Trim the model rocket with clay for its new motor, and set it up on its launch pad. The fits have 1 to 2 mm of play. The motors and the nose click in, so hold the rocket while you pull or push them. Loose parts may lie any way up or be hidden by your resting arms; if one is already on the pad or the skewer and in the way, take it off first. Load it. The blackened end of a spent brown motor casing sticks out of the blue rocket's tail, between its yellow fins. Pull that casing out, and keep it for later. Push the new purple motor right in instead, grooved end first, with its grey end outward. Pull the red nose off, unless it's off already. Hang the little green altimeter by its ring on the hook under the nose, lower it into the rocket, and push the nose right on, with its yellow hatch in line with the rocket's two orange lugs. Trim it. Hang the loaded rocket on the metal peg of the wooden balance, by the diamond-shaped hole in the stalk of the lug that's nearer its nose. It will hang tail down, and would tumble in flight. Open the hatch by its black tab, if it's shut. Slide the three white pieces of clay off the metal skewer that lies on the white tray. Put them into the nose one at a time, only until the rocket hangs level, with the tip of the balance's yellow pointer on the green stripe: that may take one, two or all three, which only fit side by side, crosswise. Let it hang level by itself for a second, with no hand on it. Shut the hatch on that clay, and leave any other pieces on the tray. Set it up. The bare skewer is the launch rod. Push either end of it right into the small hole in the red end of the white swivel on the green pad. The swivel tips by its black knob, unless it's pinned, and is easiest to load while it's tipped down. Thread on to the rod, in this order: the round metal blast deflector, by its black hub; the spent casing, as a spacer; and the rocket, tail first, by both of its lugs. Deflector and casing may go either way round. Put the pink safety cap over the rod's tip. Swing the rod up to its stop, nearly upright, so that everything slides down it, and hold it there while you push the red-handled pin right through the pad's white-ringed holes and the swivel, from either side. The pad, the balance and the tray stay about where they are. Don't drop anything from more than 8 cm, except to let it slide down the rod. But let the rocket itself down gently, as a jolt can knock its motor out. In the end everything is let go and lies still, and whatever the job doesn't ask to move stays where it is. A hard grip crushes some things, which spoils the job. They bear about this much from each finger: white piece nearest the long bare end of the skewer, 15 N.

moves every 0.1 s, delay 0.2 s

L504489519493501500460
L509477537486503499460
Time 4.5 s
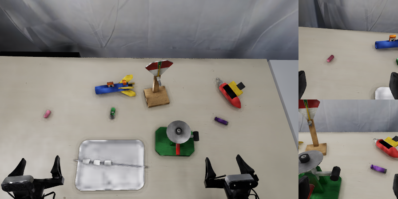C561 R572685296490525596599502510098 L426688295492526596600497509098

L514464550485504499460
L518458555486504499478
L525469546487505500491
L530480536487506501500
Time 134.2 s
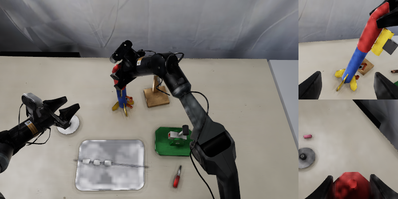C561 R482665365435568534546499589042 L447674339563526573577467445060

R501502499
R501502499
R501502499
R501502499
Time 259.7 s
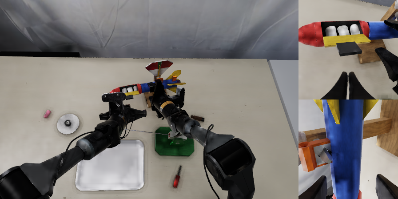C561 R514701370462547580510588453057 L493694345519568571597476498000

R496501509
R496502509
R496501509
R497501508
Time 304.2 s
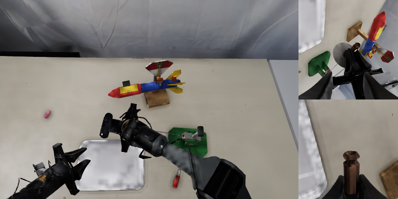C561 R493700328485589543519459589016 L463682297554549568477431569034

R508501501
R508501501
R509501501
R510501501
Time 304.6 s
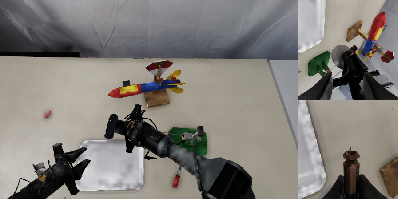C561 R496701328485589544519459589016 L463682297554549568477431569034

R510501501
R508501501
R505500501
R502500502
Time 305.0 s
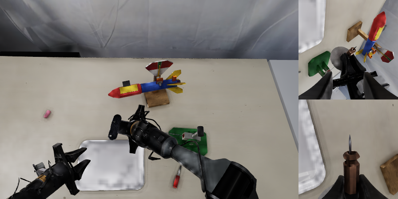C561 R499701327485589544519459589016 L463682297554549568477431569034

R501500502
R501499502
R501499502
R501500501
hold
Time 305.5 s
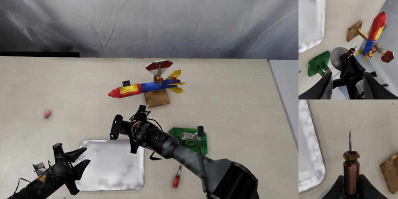C561 R500701328485589544518459589016 L463682297554549568477431569034

hold
hold
hold
R500500500500500500514 L496493512503496500524
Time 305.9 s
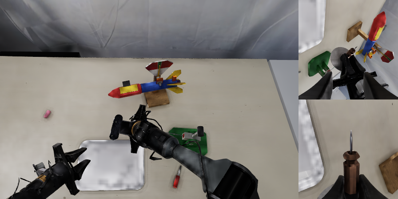C561 R500701328485589544518458589016 L463682297554549568477431569034

R500500500500500500512 L491486525505492501524
R500500500500500500509 L486479537507487501512
L489478532507489501500
R502488493 L491476533508492503500
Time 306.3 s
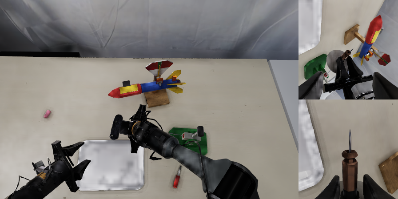C561 R500701328485588544518458589027 L461680302549548572473429565058

R504476487 L493475535508494507500
R503465490500501501500 L500475530509501511500
R501460494500503502500 L506478522509506513500
R497464497500503503500 L509483514507508512500
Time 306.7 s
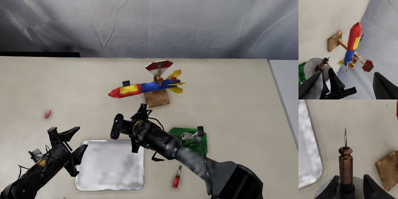C561 R501695327485588546518457588027 L458674312542546578473424559058

R494465506501505506513 L510487511506509512500
R493466514501506507513 L511488509505510512500
R492464519501507509507 L512489508505512513500
R494475515500505506500 L510491506504509510500
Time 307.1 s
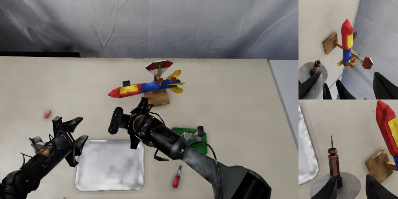C561 R499682329481585549525456586039 L461670316543547577487419557058

R495478514500505506500 L510492506504509510500
R496476516500506507500 L511492507505510511500
R496470519501507508500 L512491508505511513500
R497476514500505506500 L510492506504509510500
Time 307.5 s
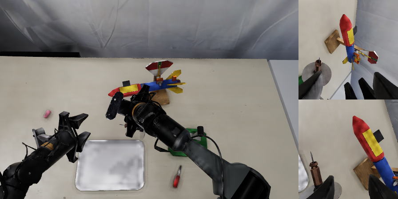C561 R497671335477581553534455583039 L464668318545550574502417555058

R498476513500505507500 L509492506504509510500
R498473514500505508500 L510493507505510511500
R499468517501506509500 L511492508506511512500
R499476512501505507500 L509493506505508510500
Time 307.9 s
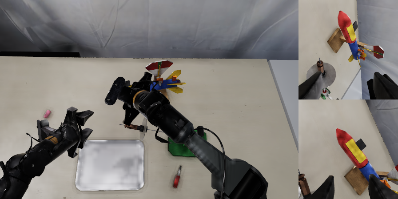C561 R496661341473577557542456579039 L467667320547554570516417553058

R502476512500506507500 L509493507505509511500
R504474514500507509500 L511493508505511513500
R505473515500507509500 L511492509505511513500
R510472516499508511500 L513492510507513515500
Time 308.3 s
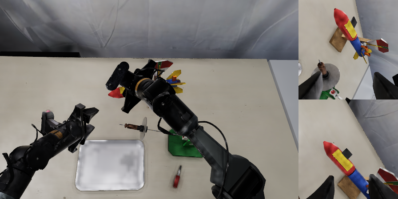C561 R497650347470572562551457575039 L470666322548557567531418548058

R514473517498510512500 L514492512508515517500
R519481517496513513500 L515492513508516519500
R521488516494514513500 L515492514508517520500
R524501515491515513500 L515493515509516521500
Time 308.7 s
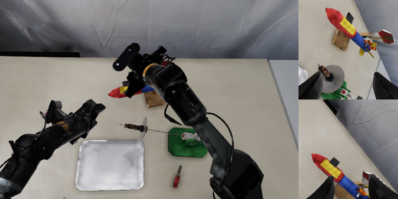C561 R502639353468567567564463568039 L474665326548561563551422537058

R525510514489516512500 L514494515509517521500
R527518513487518512500 L514495516509516521500
R528525512486519512500 L513495516509516521500
R529529510485519511500 L513495516509516520500
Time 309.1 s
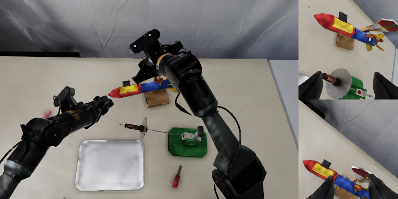C561 R511638359471568567579478557039 L478664330545567559572434521058

R529531509485519511500 L512496517509516521500
R529529507486519512500 L513496518509516521500
R529529506486519512500 L513496518509515521500
R529527504487520512500 L512496519510515521500
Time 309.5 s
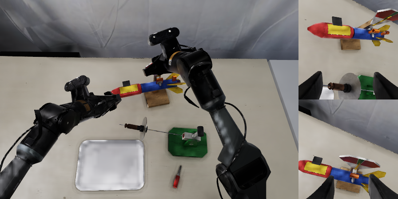C561 R522646363478574563592494539039 L482664336539573556587451502058

R529524503488520512500 L512496519510515521500
R529523502488520512500 L512496519510514521500
R529522501489520512500 L512496519510514521500
R528521499489520513500 L512496520510514521500
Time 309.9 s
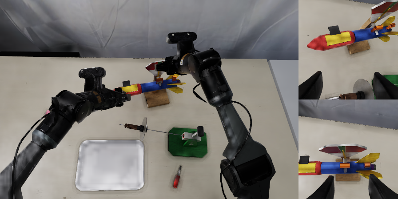C561 R534654365483580557598509517039 L485664342531577556595473484058

R528522498489520513500 L512495520510514521500
R527520497490520513500 L512495521510513521500
R527520497490521512500 L512495520510513522500
R526519496490521512500 L512494520510512522500
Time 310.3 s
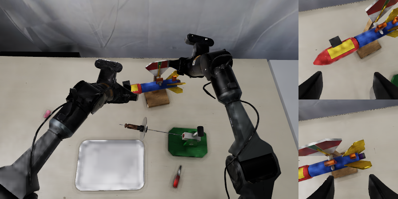C561 R545661366486585551597521492039 L489664348522578558595497468058

R526519495491521512500 L512494520510512522500
R526520493490521512500 L512495520510511522500
R526520492490521512500 L512496519510511522500
R525519492491521512500 L513500517509510523500
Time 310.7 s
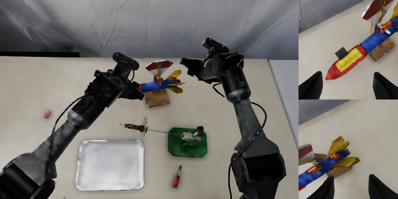C561 R555668365488588546589530466039 L492664355511578562587523456058

R524520490491521512500 L513503516509509523500
R523523488490521512500 L514508515509508523500
R522525487490521511500 L514511514510507523500
R520529486490520511500 L516514511510507523500
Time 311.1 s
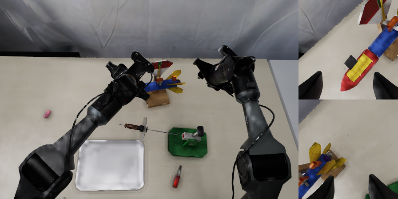C561 R565674363489591540574534443039 L496667361499575566572547449058

R518533484490520511500 L517516509510508523500
R511524489493514508500 L512510506508506516500
R509524488493513507500 L513509505508506514500
R509527486492513507500 L515511504508506514500
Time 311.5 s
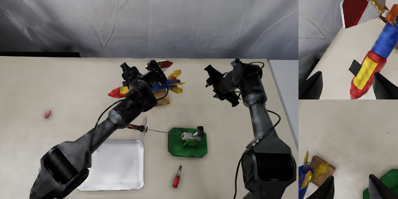C561 R572684357488594531556532424039 L501675363487568572552567447058

R508527485492512507500 L514512504507506513500
R508530482492513507500 L518515501507507513500
R507532480492513507500 L519514500508507514500
R506532479491513507500 L520513500508508513500
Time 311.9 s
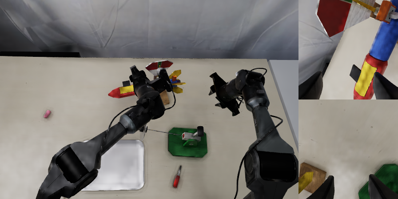C561 R576692353487596525544528415039 L504680364481562576538576448058

R506531477491513507500 L522513499509509513500
R505532475491514507500 L523513499509509513500
R504531475491514507500 L523512499509509511500
R503530473491514507500 L518506499506507507500
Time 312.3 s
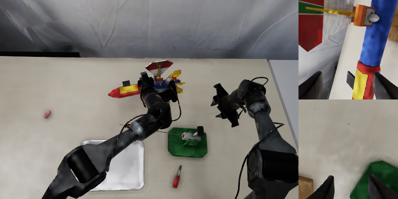C561 R580703345484597517530521407039 L509686364478553582520584450058

R502529472490514506500 L512499499504505502500
R501527473491514506500 L507495500503503500500
R500527471491514506500 L506494501503502499500
R499526470491514506500 L505493501503502499500
